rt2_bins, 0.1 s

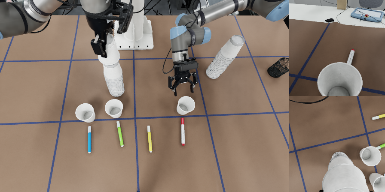R 431 -107 360, -1 0 -100, 96 -27 -1, 72. L 518 242 107, 76 14 -64, 17 -99 -2, 87. Camera 840 -15 825, -41 7 -91, 6 100 5

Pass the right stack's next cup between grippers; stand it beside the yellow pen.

0 131 130 129 140 122 127 48 125 119 140 113 129 125 0
